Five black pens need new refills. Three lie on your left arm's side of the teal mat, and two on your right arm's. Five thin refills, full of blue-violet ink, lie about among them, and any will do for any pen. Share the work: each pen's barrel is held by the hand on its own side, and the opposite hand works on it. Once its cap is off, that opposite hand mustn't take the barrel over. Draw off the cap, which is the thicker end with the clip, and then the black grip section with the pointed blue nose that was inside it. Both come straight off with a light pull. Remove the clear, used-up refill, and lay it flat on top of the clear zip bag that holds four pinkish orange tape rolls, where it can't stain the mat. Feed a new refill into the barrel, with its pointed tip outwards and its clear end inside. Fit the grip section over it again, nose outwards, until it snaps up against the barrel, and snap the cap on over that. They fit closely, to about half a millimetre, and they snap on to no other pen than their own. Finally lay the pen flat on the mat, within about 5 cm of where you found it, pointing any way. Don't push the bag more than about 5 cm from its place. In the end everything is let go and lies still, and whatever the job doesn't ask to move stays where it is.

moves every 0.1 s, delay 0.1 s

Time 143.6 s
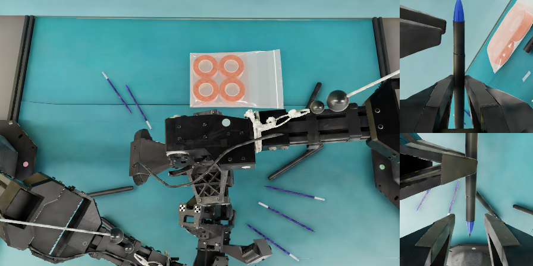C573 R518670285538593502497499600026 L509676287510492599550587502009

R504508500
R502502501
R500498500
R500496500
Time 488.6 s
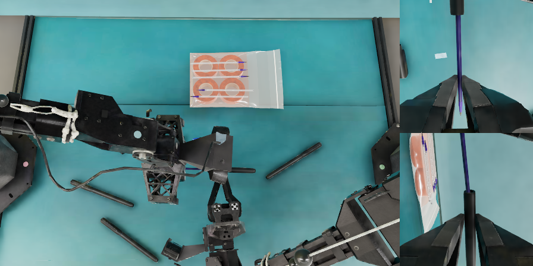C573 R514677287493499600499400499009 L492680288516599499495500400002

L497499501
L498500501
L506498500
L514498500500500501499
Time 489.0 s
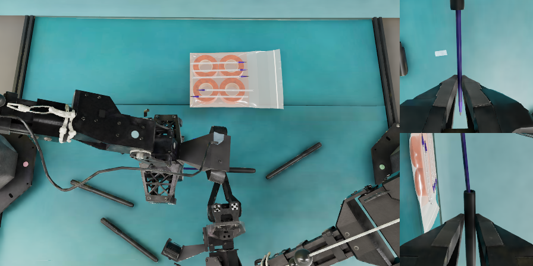C573 R514677287493499600499400499009 L491680288516599499495500400001

L521497500500500503499
L524498499
L518500499
L516500499500500502499
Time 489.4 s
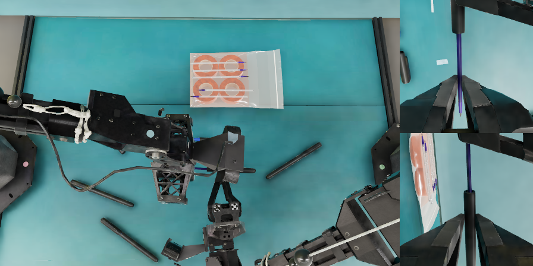C573 R514677287493499600499400499009 L496679288514599499495500400001

L514501500
L514501499
L513501499500500502499
L510501499
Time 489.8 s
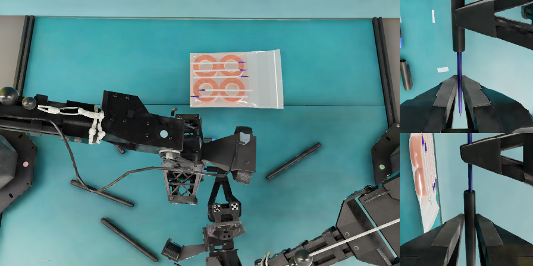C573 R514677287493499600499400499009 L500678287512599499495500400001

L510500499
L511500499
L511501500500500501499
L509501499
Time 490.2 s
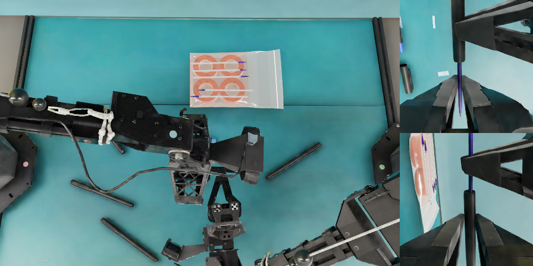C573 R514677287493499600499400499009 L502678287511599499495500400001

L507501499
L505500499
L504501500
L504500499500500500514
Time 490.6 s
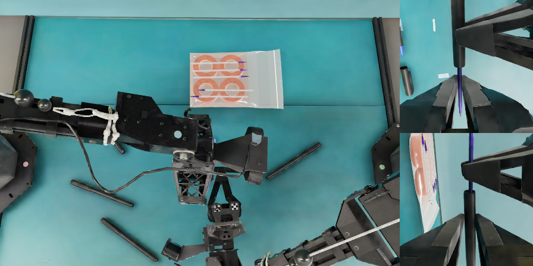C573 R514677287493499600499400499009 L503678287510599500495500400001

L504501500500500500511
L503500499500500500508
L501501500
L501501499
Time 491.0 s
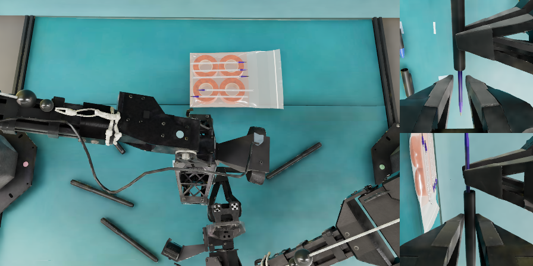C573 R514677287493499600499400499009 L504678287510599500495500400010

hold
hold
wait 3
L500489500500500500507
L500480501500500500507
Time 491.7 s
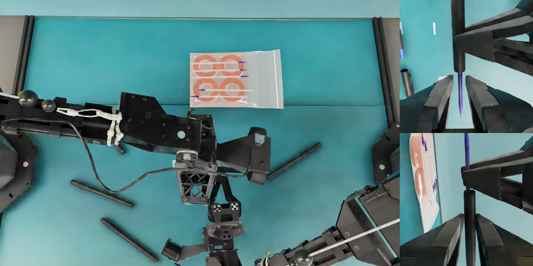C573 R514677287493499600499400499009 L504678287510600500495500400011

L500480516500500500507
L501481532
L503500549500498498500
L504518558500496497500
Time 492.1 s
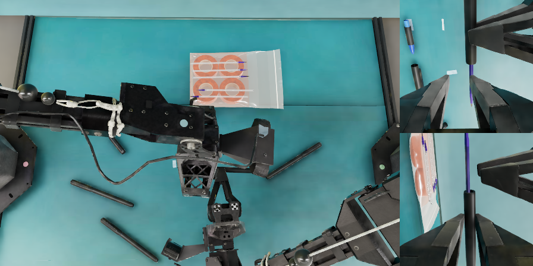C573 R514677287493499600499400499009 L505675292508600499494500400018

L504540549499496497500
L501559537499497499500
L499556518
L498547507
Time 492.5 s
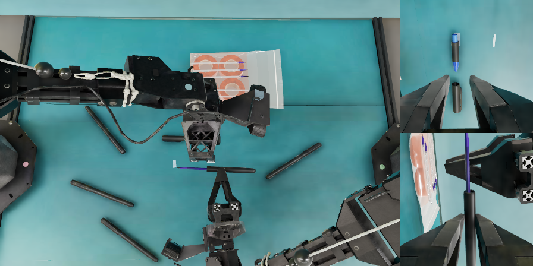C573 R514677287493499600499400499009 L508687308513599499498500400018

L497534502
L496524501
L495515501
L494509501
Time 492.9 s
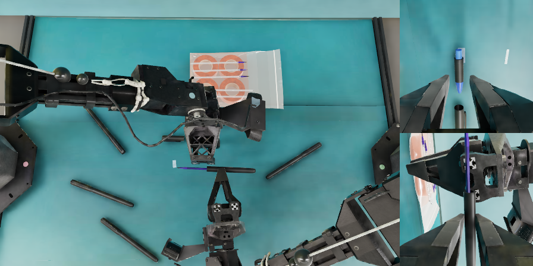C573 R514677287493499600499400499009 L508697309513599499498500400018

L494506501
L495504501
L495504502
L495504501
L496503501
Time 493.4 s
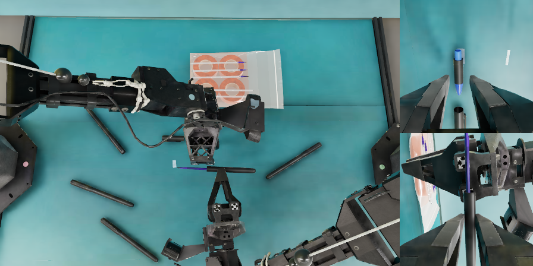C573 R514677287493499600499400499009 L507698308513599499497499400018

L497501502
hold
hold
L500503501
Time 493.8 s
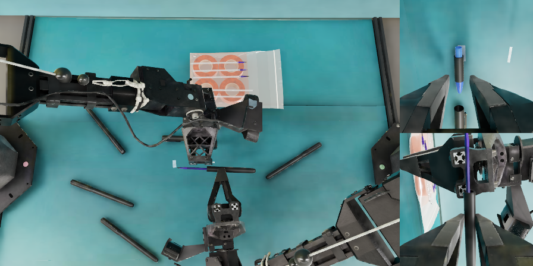C573 R514677287493499600499400499009 L506699309512599499498499400018

L500506502
L500508502
L499509502
L499510500
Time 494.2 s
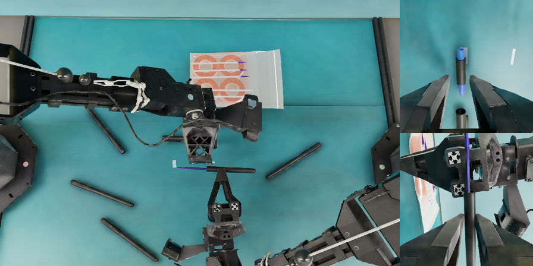C573 R514677287493499600499400499009 L507700309512599499498499400018

L499510500
L500506500
L500504500
L500502500
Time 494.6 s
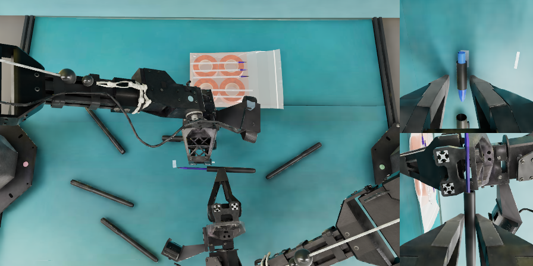C573 R514677287493499600499400499009 L506703309512599499498499400018

hold
hold
hold
L500500500500499500481
L501500500500499500481
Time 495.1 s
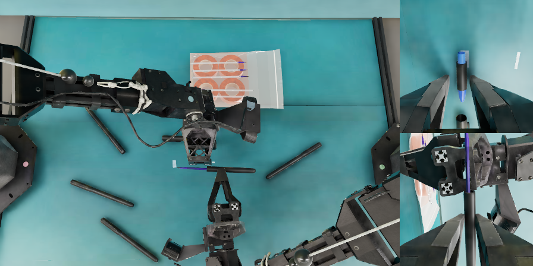C573 R514677287493499600499400499009 L506703309512599499498499400014

L500501499500499500491
L500501499500500500494
L500501499500500500494
L500500499500500500494
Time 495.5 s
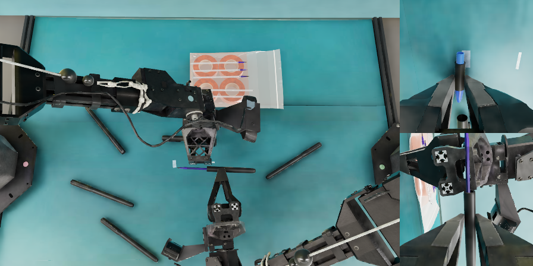C573 R514677287493499600499400499009 L506703310512599499498499400007

L500490499
L500478499
L487463492
L477449486501501497494
L461449478501502496494
